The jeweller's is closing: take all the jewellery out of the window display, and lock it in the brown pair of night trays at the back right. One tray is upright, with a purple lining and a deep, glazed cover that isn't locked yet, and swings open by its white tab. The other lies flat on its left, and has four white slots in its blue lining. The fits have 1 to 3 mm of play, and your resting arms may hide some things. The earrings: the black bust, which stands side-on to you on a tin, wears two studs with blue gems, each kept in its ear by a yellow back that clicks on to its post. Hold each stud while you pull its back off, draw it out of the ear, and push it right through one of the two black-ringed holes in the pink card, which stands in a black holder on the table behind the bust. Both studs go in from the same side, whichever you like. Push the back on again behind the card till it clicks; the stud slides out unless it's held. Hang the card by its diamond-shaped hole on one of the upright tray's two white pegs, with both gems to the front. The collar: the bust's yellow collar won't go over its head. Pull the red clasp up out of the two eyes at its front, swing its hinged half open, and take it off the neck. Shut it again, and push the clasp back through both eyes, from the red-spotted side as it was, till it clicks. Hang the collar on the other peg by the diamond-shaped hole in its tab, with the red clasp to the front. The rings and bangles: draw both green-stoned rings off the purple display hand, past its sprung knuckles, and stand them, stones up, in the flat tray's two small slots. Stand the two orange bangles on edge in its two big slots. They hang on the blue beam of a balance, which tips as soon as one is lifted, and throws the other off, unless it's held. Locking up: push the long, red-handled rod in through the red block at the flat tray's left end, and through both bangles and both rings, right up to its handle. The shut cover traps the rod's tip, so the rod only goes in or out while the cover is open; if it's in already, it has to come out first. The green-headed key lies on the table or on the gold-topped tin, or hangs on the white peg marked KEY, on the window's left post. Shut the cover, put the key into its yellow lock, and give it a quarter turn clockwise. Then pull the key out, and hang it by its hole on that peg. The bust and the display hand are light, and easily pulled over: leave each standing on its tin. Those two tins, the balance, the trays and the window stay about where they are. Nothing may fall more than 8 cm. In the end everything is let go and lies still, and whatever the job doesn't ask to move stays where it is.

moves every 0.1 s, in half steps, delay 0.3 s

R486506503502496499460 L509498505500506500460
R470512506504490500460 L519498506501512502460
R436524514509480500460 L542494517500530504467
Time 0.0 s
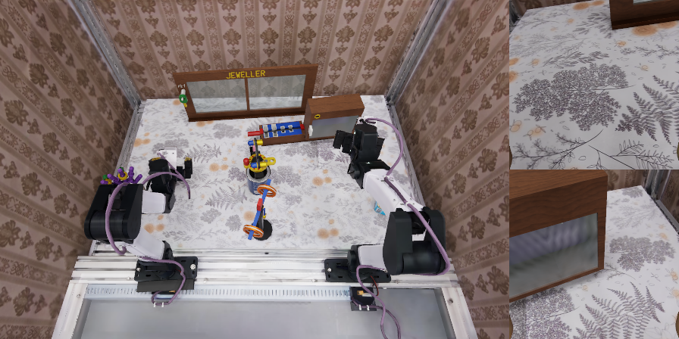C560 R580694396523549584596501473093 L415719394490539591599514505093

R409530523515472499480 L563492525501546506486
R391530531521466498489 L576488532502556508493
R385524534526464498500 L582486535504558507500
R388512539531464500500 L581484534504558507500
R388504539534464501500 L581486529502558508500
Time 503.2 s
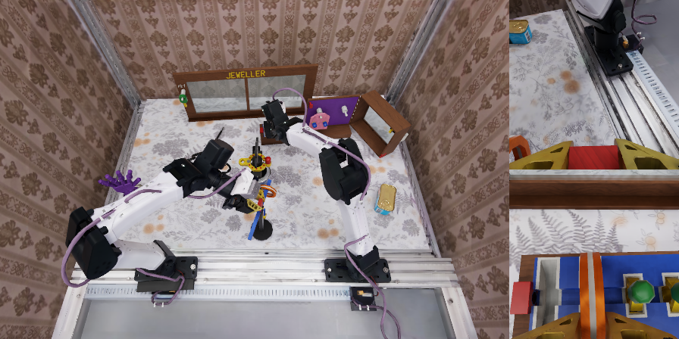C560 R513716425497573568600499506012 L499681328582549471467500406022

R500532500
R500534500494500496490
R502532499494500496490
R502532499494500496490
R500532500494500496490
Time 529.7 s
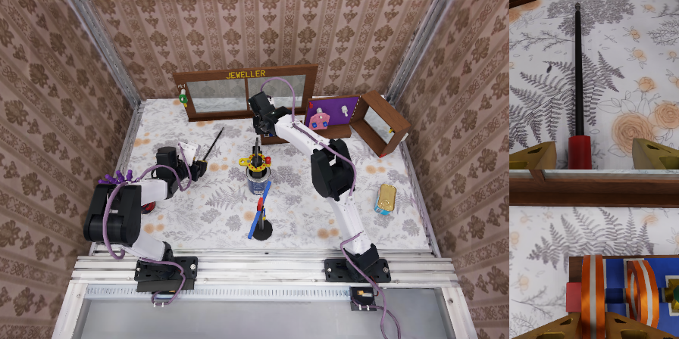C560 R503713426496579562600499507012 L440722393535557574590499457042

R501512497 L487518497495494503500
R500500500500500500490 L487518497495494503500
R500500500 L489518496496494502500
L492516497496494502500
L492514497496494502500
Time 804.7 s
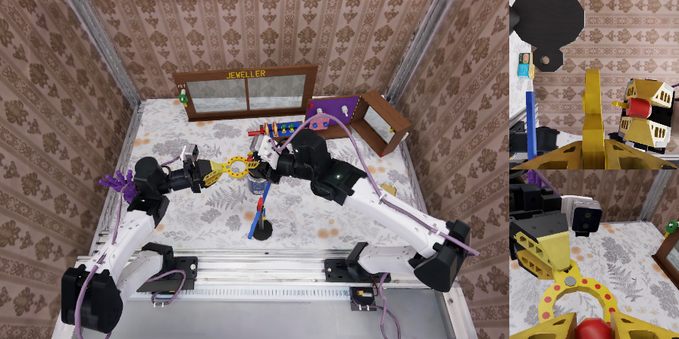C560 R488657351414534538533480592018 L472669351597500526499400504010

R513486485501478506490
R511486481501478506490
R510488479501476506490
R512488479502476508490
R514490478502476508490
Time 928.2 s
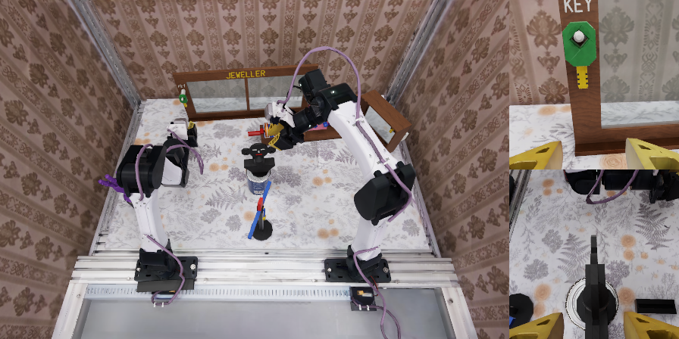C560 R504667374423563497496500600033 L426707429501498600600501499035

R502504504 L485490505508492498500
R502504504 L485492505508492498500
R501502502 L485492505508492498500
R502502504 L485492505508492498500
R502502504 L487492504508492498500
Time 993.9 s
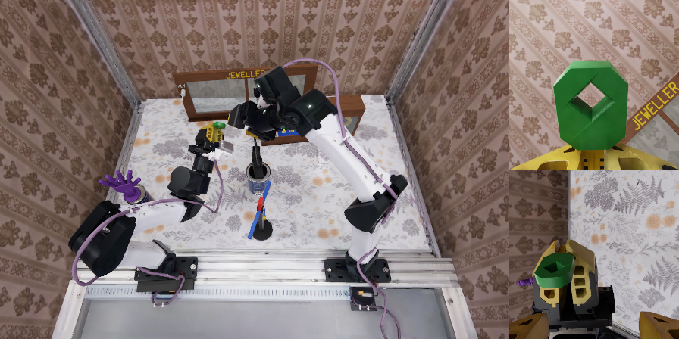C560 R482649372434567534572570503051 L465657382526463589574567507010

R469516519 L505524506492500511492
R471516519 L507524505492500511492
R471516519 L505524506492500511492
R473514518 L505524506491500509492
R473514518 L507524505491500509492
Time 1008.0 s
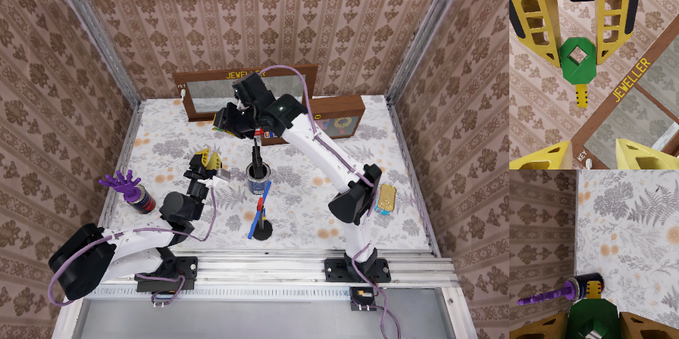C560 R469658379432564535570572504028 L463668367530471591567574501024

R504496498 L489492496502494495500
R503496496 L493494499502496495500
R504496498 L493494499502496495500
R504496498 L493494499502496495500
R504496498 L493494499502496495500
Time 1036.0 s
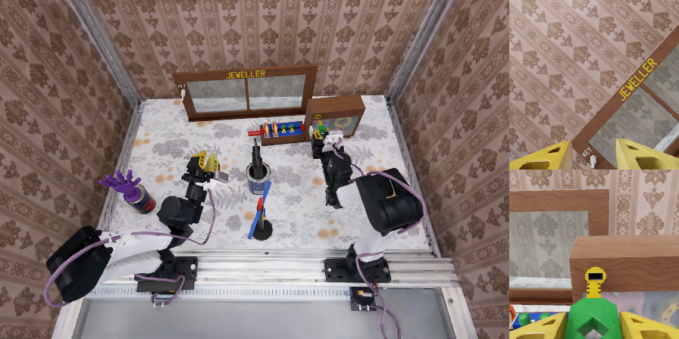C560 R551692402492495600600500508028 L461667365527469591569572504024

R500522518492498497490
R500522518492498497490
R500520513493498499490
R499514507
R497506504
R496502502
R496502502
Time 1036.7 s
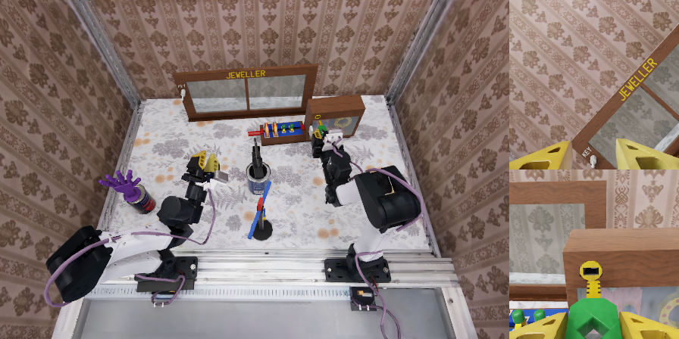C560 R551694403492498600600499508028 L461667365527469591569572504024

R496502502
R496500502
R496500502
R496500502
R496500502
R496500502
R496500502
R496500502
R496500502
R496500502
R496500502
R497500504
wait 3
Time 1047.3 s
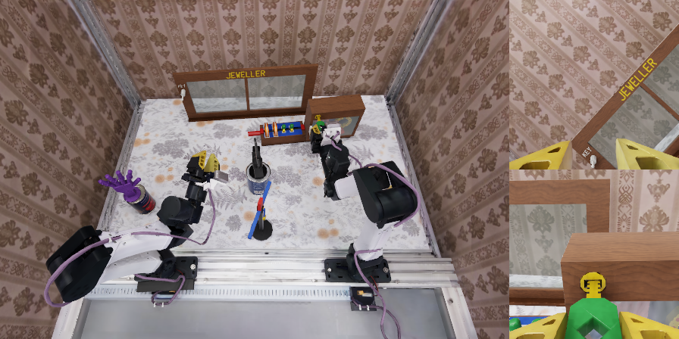C560 R550694408491498600600499509028 L461667365527469591569572504024

R499504507
R499504507
R500504504
R500504504
R500504504
R500504504
R500504504
R500504504
R500504504
R500504504
R499504503
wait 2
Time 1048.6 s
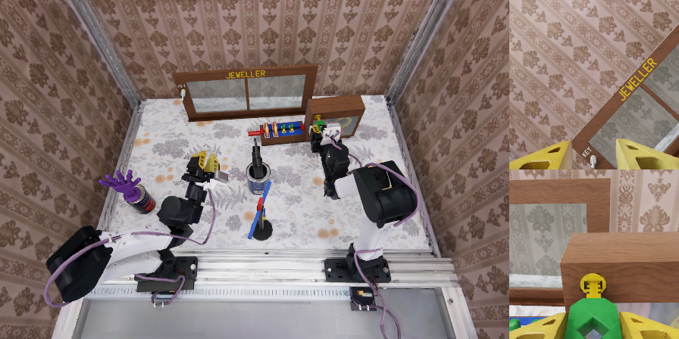C560 R550694409491499600600499509028 L461667365527469591569572504024

hold
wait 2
R501502502
R501500506
R500500509
R499500512
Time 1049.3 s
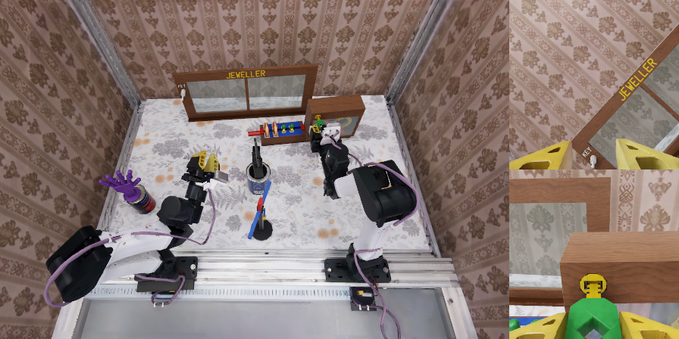C560 R550694409491499600600499509028 L461667365527469591569572504024

R499500512
R500502513
R500502513500500500490
R500502513
R499502512
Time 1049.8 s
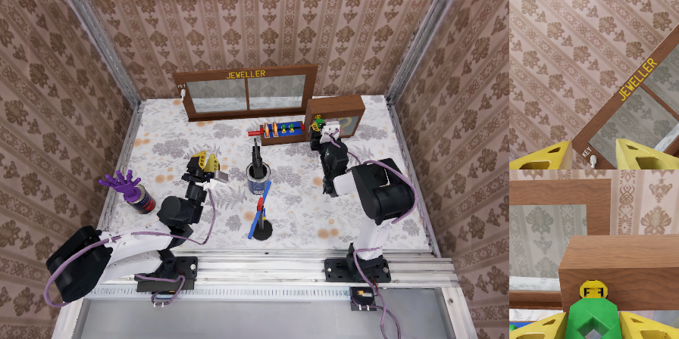C560 R550694411491498600600499509028 L461667365527469591569572504024

R500502509
R499502507
R500502504
R500500500
hold
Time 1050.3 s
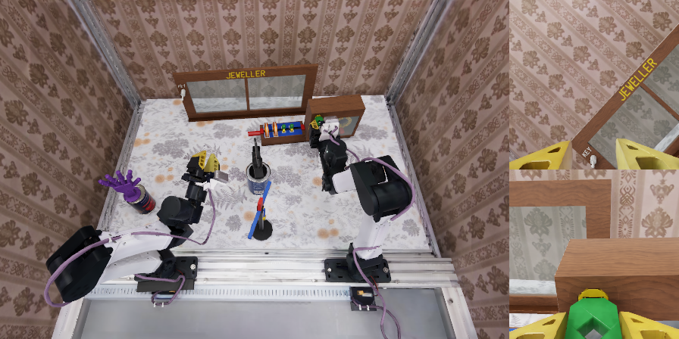C560 R550694414491498600600499509028 L461667365527469591569572504024

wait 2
R500500500500500509490
R500500500498500519490
R500500500498498541490
R500500500496498560490
R500500500494496574490
R500500500494496583490
R500500500493496586490
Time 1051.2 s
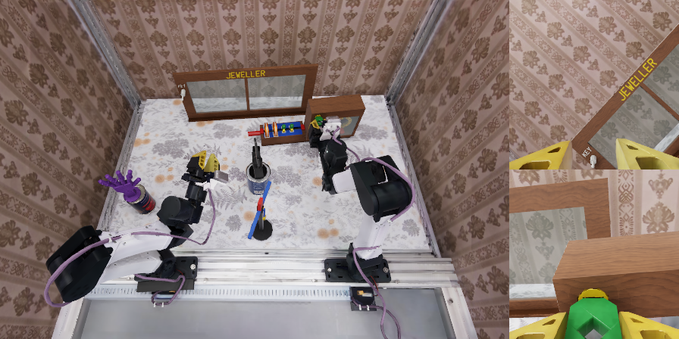C560 R550694414492498600599511509028 L461667365527469591569572504024

R498500501492496588490
R497500499493496590490
R497500499493496590490
R497498499494496592490
R497498499494496592490
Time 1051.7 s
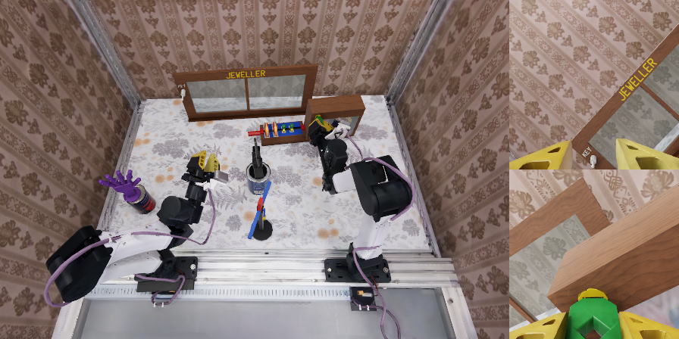C560 R550694414492498600582557508028 L461667365527469591569572504024

R497498499493496590490
R497498499494496588490
R497498499496496573490
R497498499497496557490
R497498499500498536490
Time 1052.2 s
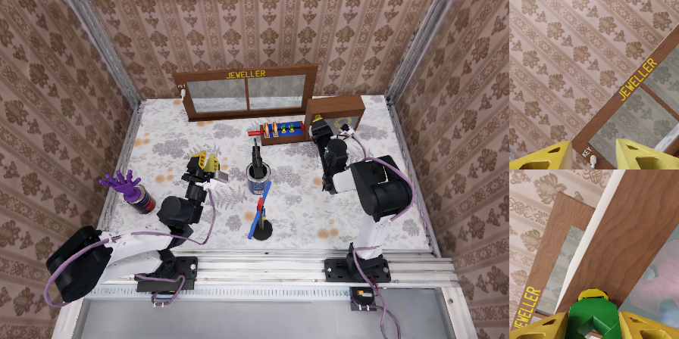C560 R550694414492498600540592505028 L461667365527469591569572504024

R497496499501498520490
R497496499501498511490
R497496499
R497496499
R497496499
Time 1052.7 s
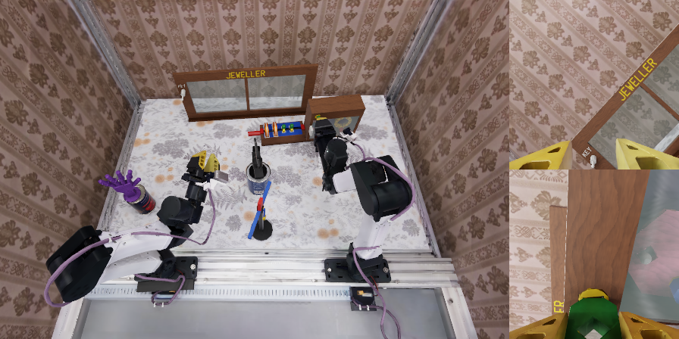C560 R550694414492499600512599502028 L461667365527469591569572504024

R497496499
R497496499
R497496499
R497496499
R497496499
R497498499
R497496499
R497496499
R497498499
R497496499
R497496499
R497496499
R497496499
R497498499
R497496499
R497498499
R497498499
hold
R497498499
R497498499
R497498499502500504490
R497498499501498511490
R497498499500498518490
R500498500500500522490
R497498499499498525490
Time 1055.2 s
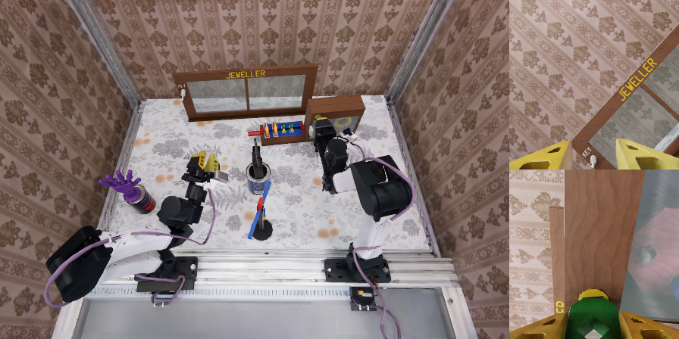C560 R550694414492499600510600502028 L461667365527469591569572504024

R499496498500498527490
R500496500500498527490
R497498499500498522490
R497496499500498518490
R497496499502500513490
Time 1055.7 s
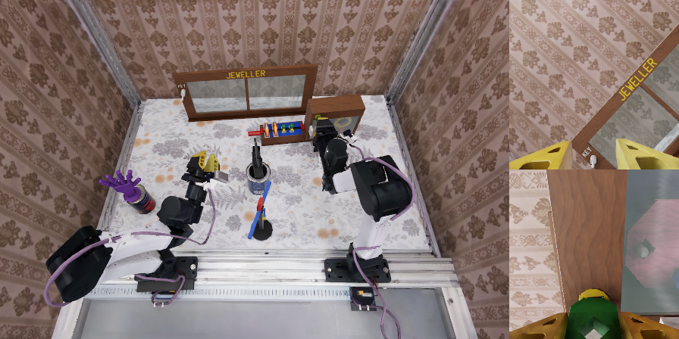C560 R550694414492499600498600501028 L461667365527469591569572504024

R497496499502500508490
R499496498501500506490
hold
hold
hold
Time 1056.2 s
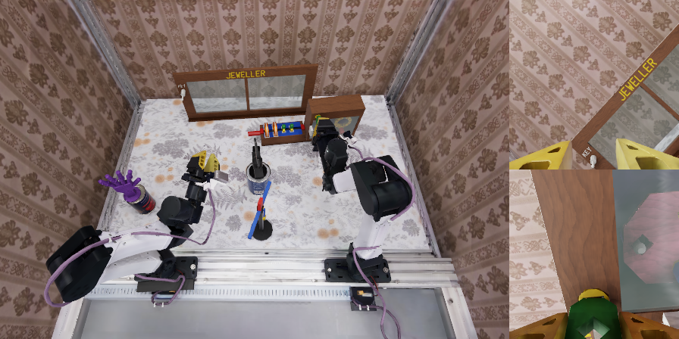C560 R550694414492499600490599500028 L461667365527469591569572504024

hold
hold
hold
hold
hold
hold
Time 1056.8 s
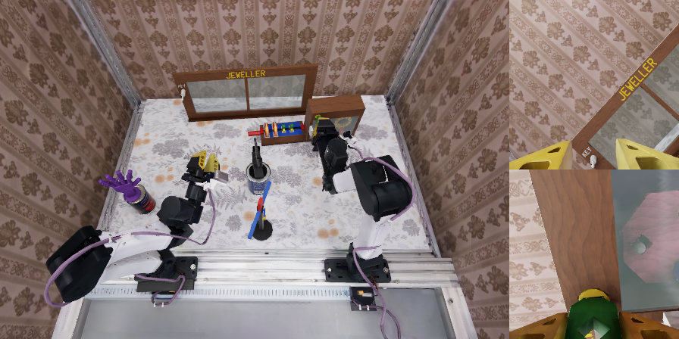C560 R550694414492499600489599500028 L461667365527469591569572504024

R500498500501500497490
R497498499502500495490
R497498499502500490490
R497498499503500487490
R497498499503500487490
R497498499502500490490
R497498499502500490490
R497498499503500492490
R497498499503500492490
R497498499503500492490
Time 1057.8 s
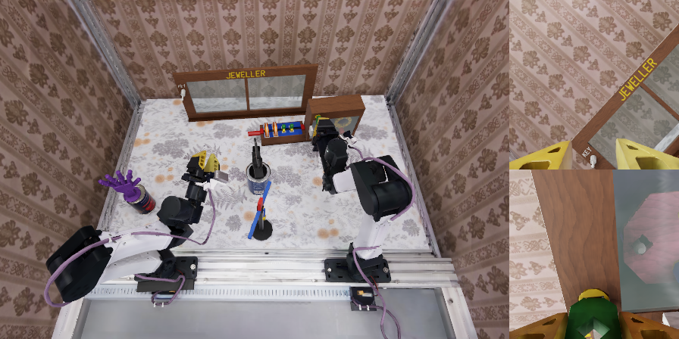C560 R550694414492499600490600500028 L461667365527469591569572504024

R497498499503500492490
R497498499503500492490
R497498499503500492490
R497496499503500492490
R497498499502500495490
R497498499
R497498499
R496498497
R496498495
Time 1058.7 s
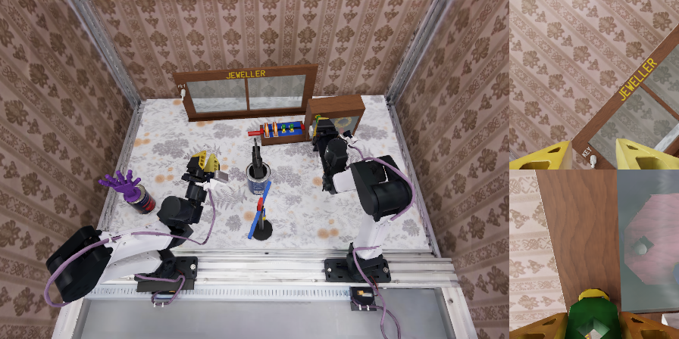C560 R550694414492499600493600501028 L461667365527469591569572504024

R497500490503500496490
R497500486505500497490
R500500500500500500490
R500500500
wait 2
R497500499
R498500496
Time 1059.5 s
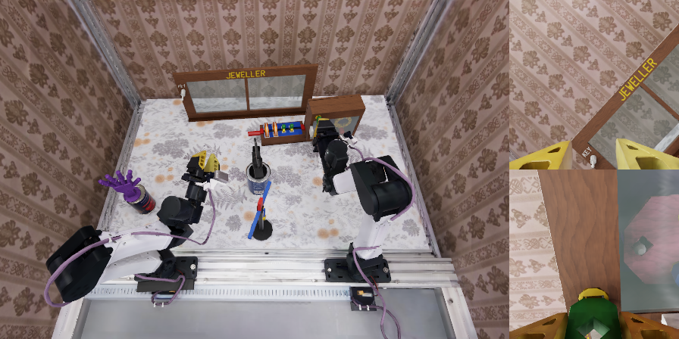C560 R550694413492498600493600501028 L461667365527469591569572504024

R498502492502500499490
R500504487
R499504480
R500506478504500500490
R502506477
R501506475
R500508478502500499490
R500508478
R501508479502500499490
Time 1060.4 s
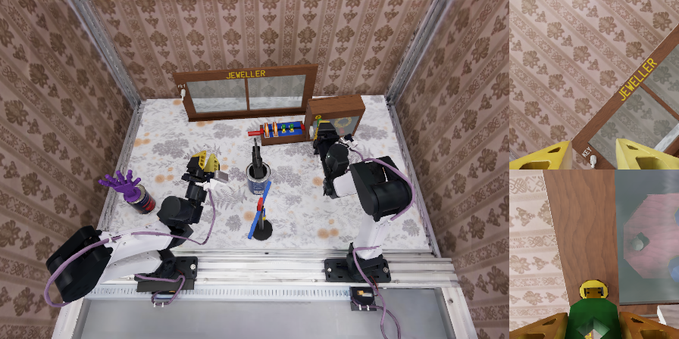C560 R551695410492496600493600504028 L461667365527469591569572504024

R500508482
R500508487
R500510491
R501516493495502498490
R501522493492502497490
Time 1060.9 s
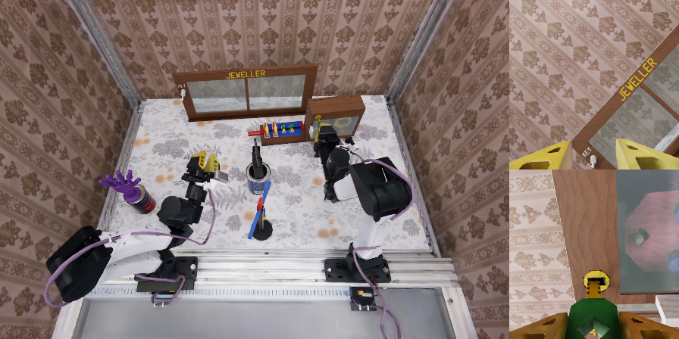C560 R551694408491492599492599507028 L461667365527469591569572504024

R502526495489502496490
R502528495489502496490
R502528495489502496490
R502528495489502496490
R502528495489502496490
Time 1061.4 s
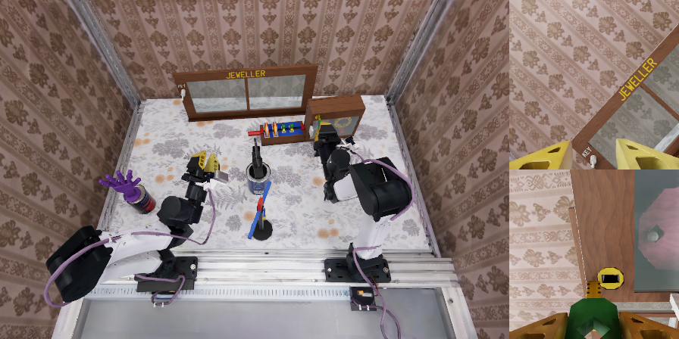C560 R551692407491489599491599510028 L461667365527469591569572504024

R502528495489502496490
R502526495489502496490
R503522496492502497490
R503518501492502497490
R503516501492504497490
R503514501492504497490
R503514501495502498490
R505512502495502498490
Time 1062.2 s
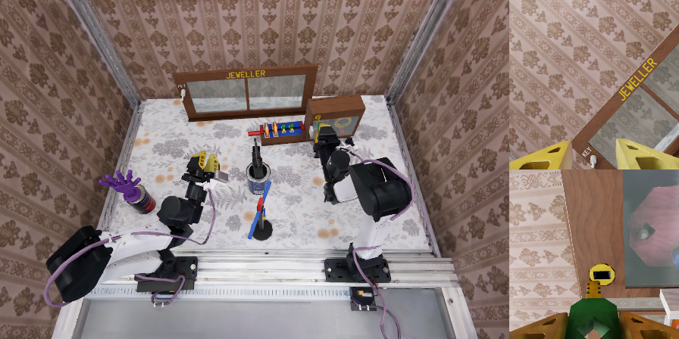C560 R550694407490491599492599508028 L461667365527469591569572504024

R505512502495504498490
R507512501495504498490
R507512501495504498490
R505512502495504498490
R505512502495502498490
R507512501495504498490
R505512502495504498490
R507512501495504498490
R507512492495504498490 L500494496500504504514
R508512485495502498490 L501490493499508507514
R507510465495502498490 L505478484498520514508
R507500452 L516474479495532522500
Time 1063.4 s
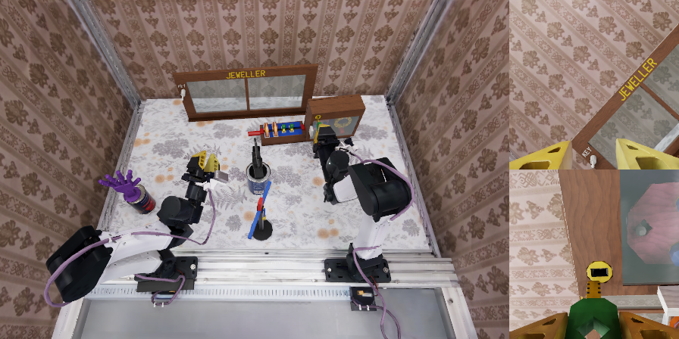C560 R550694406490492599492599508028 L461667365527469591569572504027

R493470445501498497490 L528472480493540530500
R482446449502494495490 L543478483488546535500
R454418456497486488490 L554502500485538532500
R432416462486480480490 L554520514486530525500
R418436469474474475490 L553526527486520516500
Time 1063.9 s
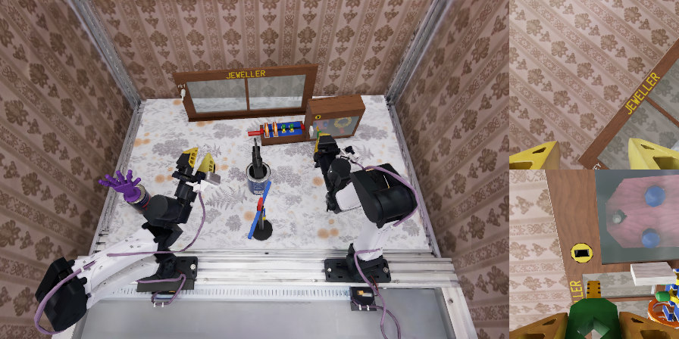C560 R549695398487495599493600504028 L459658361538468587565576500038

R413456478468474471490 L544512536491512509500
R410478480464472467490 L532488529496508502500
R404488473460468464490 L519470520505506496500
R404482467464466462490 L505460506509504491500
R403470461466466463490 L503460501509504491500
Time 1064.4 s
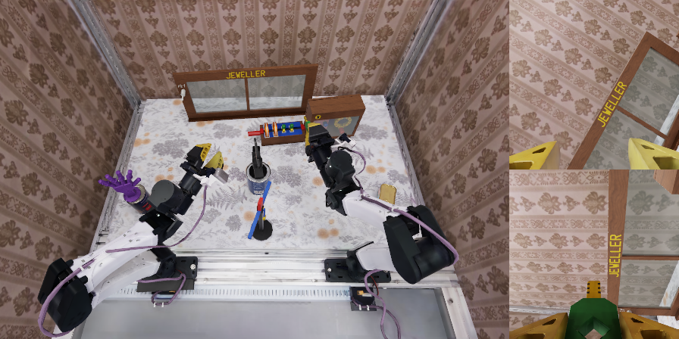C560 R534672390471494596499600506028 L467662365552483583552584485038

R403468456469464464490 L501462497509504491500
R405468456469464464490 L499462498509504491500
R407474456471464463490 L499464498509504491500
R405488457468464462490 L499464498509504491500
R413502458467466460490 L501464497509504491500
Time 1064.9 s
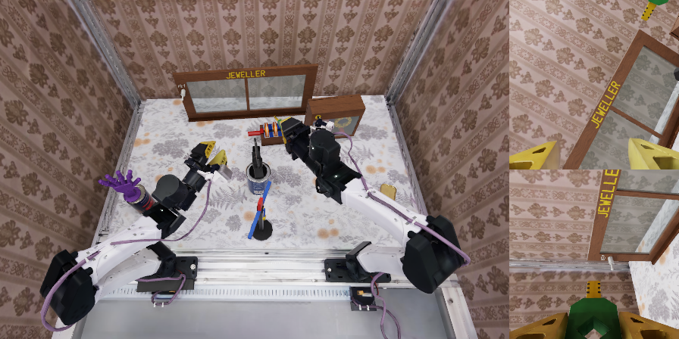C560 R512661384450514585517598494028 L469663367553484583551584483038

R419504457470468461490 L499464498509502491500
R414508456470466461490 L499464498509502491500
R405512451472462460490 L499464498509502491500
R425524457474468466490 L499464498507502492500
R452534461479476470490 L499466498507502492500
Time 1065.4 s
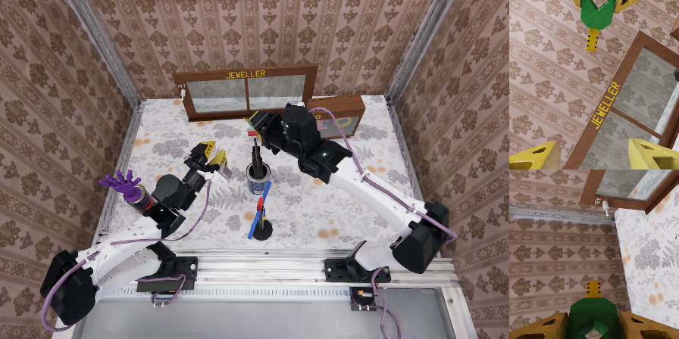C560 R491651377435533569536593489028 L469663367554484583551584483038

R488536475482488478490 L500466500507502492500
R502524486488494484490 L499466498507502492500
R505514493493498490490 L499466498507502492500
R505508496496498493490 L499466498507502492500
R504504498497500495490 L499466498507502492500
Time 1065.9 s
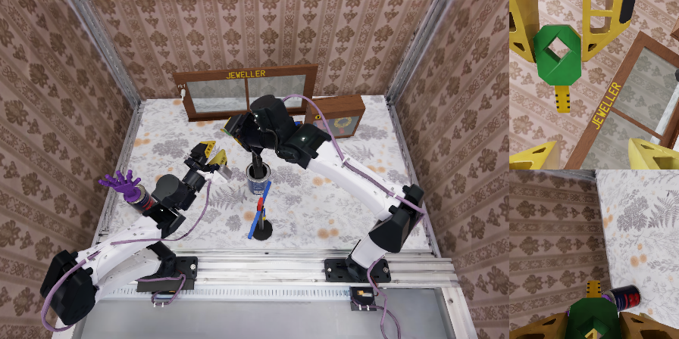C560 R477652370431550552551585487028 L469662367553484583551584483038

R504504498497500495490 L499466498507502492500
R504504498497500495490 L499470498507502492500
R504502498497500495490 L499480498505502493500
R504502498 L500488500
R504502498 L500494500
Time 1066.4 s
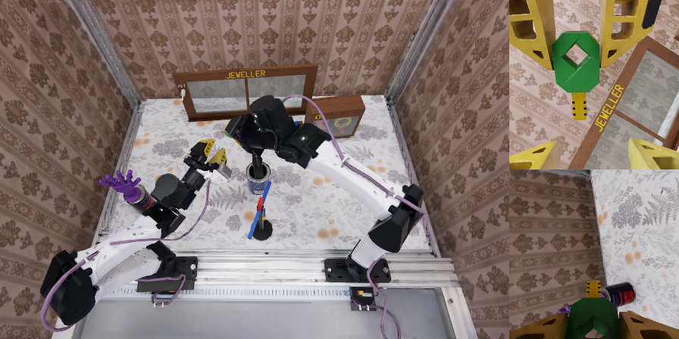C560 R477653370431551551552584486028 L469660367553482583552584484038

hold
hold
hold
hold
L503500505
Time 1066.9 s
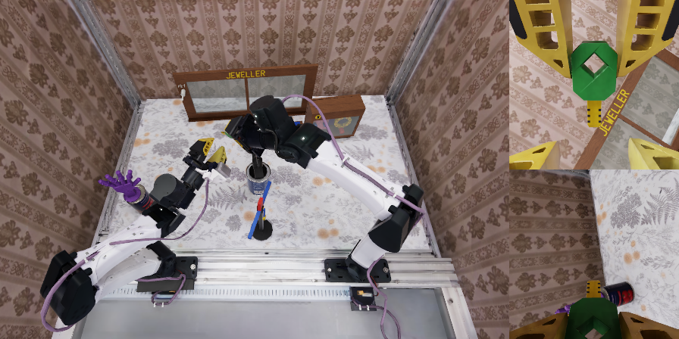C560 R477653370431551551553584486028 L469658367553479582554583485038

R501504502 L504498507
R501506502 L507496514
L509490518
L513490522
L513488522
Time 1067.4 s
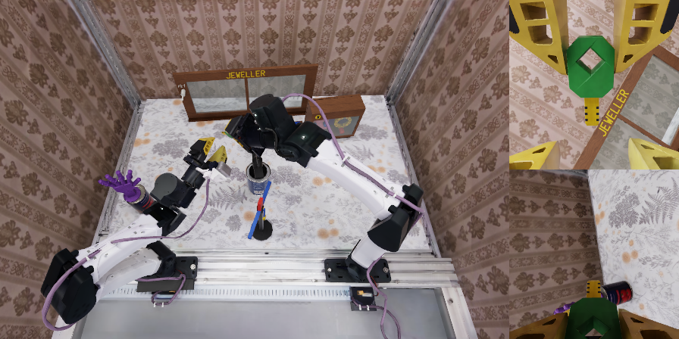C560 R478653370432553551554583486028 L469658368553480582554583485038

L513488522
L511488519
L509490513
L508492512
L508492512
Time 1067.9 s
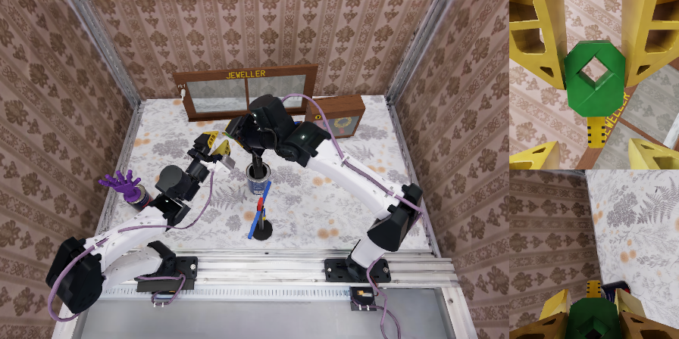C560 R478653370432553550554583486028 L472658373553480582554583485038

L510490515
L507494510
L506494508
L505496506
L505496506
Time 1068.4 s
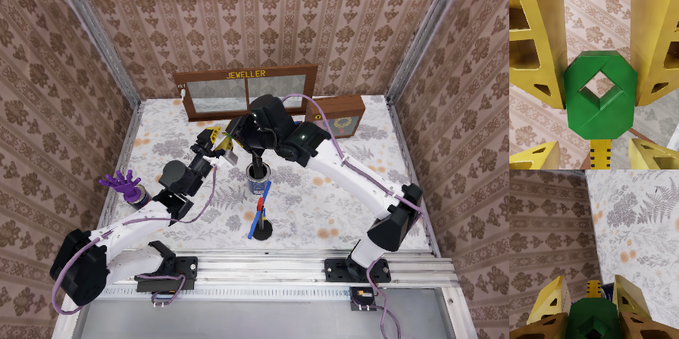C560 R478653370432553550554583486028 L474656375554479582554583485038

L503498505
hold
hold
hold
L500500500500500500462
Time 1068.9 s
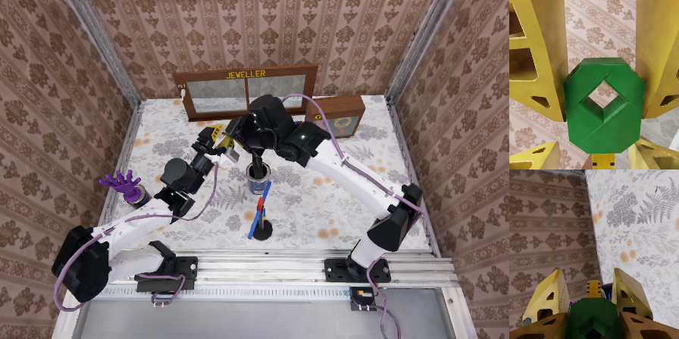C560 R478653370432553550554583486028 L474656376553479582555583485038

L500500500500500500462
L500500500500500500485
L498498501500498500492
L498498501500498500492
L498498501500498500492
hold
